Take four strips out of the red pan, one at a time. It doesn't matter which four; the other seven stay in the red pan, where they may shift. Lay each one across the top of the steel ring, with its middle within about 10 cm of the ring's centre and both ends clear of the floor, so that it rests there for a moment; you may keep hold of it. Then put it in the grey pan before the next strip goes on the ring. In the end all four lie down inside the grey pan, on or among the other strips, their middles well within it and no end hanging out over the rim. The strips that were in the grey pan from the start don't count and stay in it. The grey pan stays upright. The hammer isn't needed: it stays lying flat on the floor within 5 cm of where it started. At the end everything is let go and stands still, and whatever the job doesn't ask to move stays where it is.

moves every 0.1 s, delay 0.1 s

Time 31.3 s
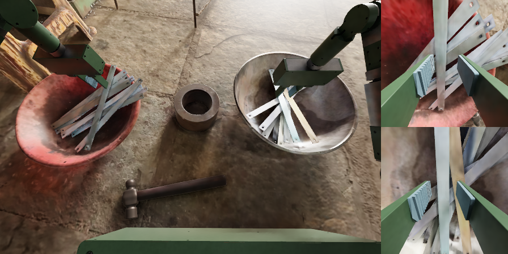C565 R582626343500599511600499501040e608588264 L421616344516598513598486486036e378572263

R499496500 L499501500
R499496500 L499502500
R499496500 L499502500
R499496500 L499501500
R499496500 L499501500
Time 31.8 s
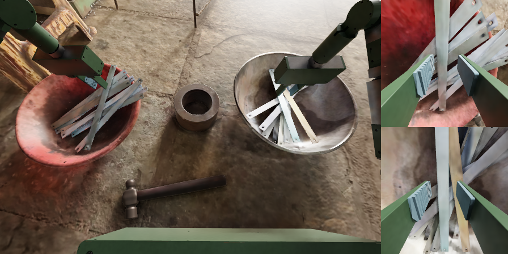C565 R582624343501599511600499501040e608587264 L421617344516598513598485486036e378572262

R498496500 L499501500
R498497500 L499501500
R498497500
R497496500 L499501500500500499500
R498498500
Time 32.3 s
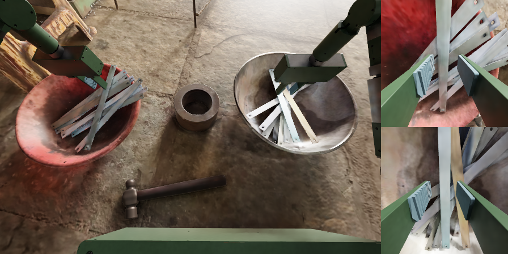C565 R581623343501599511600499501040e608587265 L420617344517598513598485485036e378572262

R499499500
R500500500
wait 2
L500504500
L501507500
L501510501500501500500
L501512501
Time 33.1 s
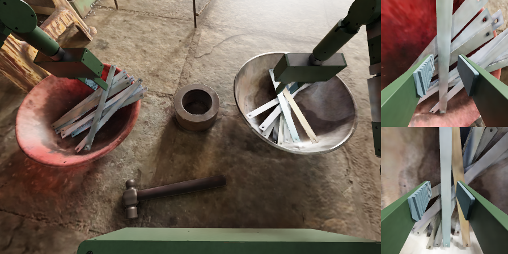C565 R581622343500599511600499501040e607587265 L420619344518598513598484485036e377573261

L501512501501501500500
L500513500
L500512500
L500511500
L500508500
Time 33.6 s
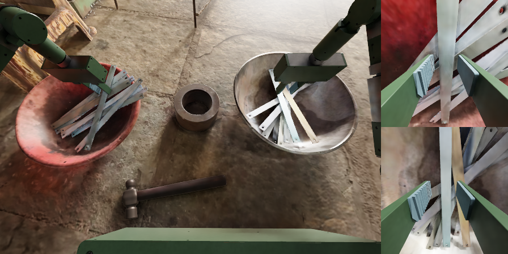C565 R581622343500599511600499501040e607587265 L420625345518597513597484484036e378575260

L500505499
L500502500500500500464
L500501500500500500464
L500501499500500500478
L500500500500500500478
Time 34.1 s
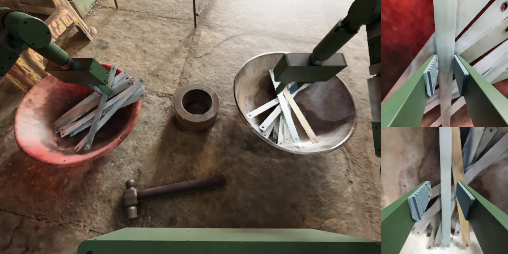C565 R581622343500599511600499501040e607587265 L421627345518597514597484483023e378576259

L500501500500500500478
L500497500
L499493500
L506489499
L513485499
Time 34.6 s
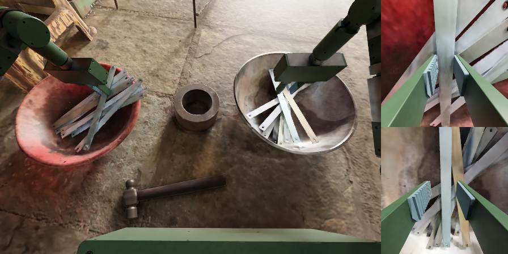C565 R581622343500599511600499501040e607587265 L420626344518597513597485483023e379576260

L522481499499499501490
L531479499
L539476499499499501490
L542474498
L544472498499499502490
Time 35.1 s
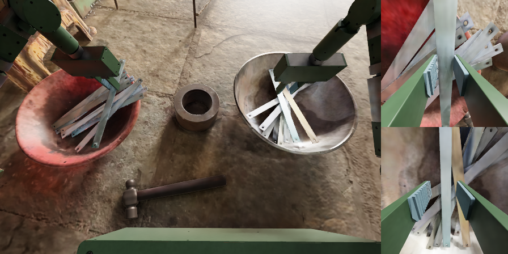C565 R581622343500599511600499501040e607587265 L433617343516598511598485486023e385574265

L544472498e536494519
L541473498500499501490e535494517
L538477497499499501490
L532480498
L527483499500500501490
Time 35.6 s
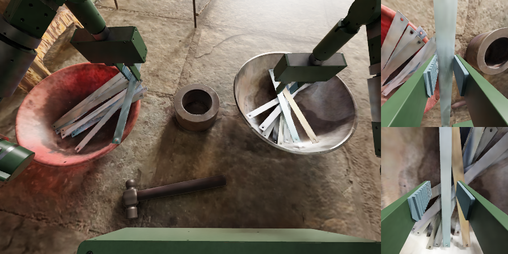C565 R581622343500599511600499501040e607587265 L454603342513599510598488488023e401570275

L518489500
L511492500
L505496500
hold
hold
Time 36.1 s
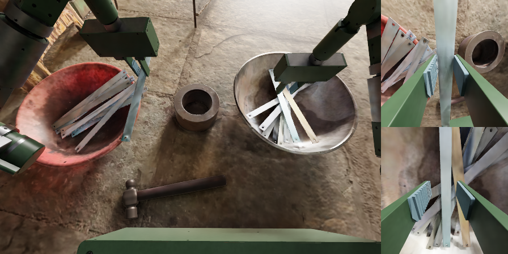C565 R581622343500599511600499501040e607587265 L463598341513599510599489488023e408567278

hold
L503502500499499500490
L507504499499498501490
L511506499
L512507499499499501490
L512507499498499502490
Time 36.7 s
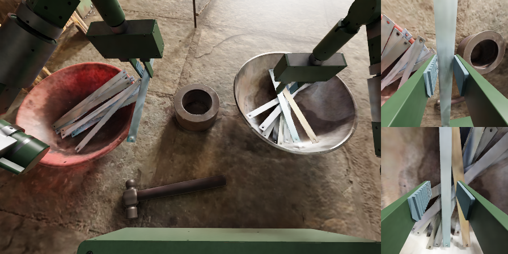C565 R581622343500599511600499501040e607587265 L466600341511599509599490490023e411567279

L511506499
L512505499499499501490
L512506499499498501490
L513507499499498501490
L513507499499499501490
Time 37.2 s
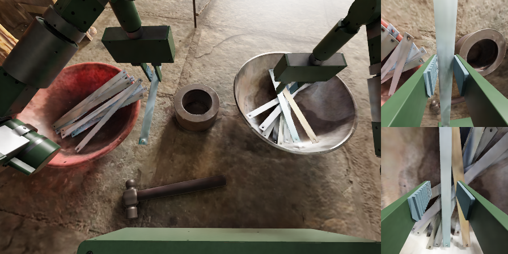C565 R581622343500599511600499501040e607587265 L472604340508599506599492493023e416567280

L513507499499499502490
L510505499
L511505499499499501490
L512506499499498501490
L513507499499498501490
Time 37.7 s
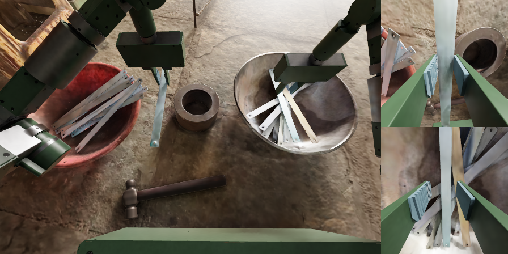C565 R581622343500599511600499501040e607587265 L478607340506600505600495495023e422567280

L512507499499499501490
L513507499499499502490
L511505500
L511505499499499501490
L511506499
